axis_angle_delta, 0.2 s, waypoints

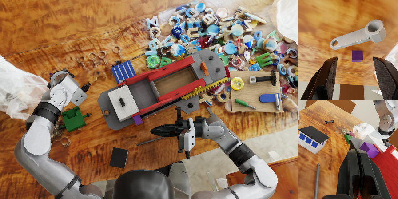R 197 -14 96, -8 100 -1, 86 7 50, 0. L 365 306 19, 36 44 -82, -77 64 0, 43. Camera 117 -2 846, 23 1 -97, 4 -100 0

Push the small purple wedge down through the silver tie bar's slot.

right position: 0.0 0.0 0.0; rotation: -0.38 0.92 -0.12 0.1
left position: 0.2 0.4 -0.3; rotation: 0.22 -0.91 0.35 0.9; gripper: 4.4
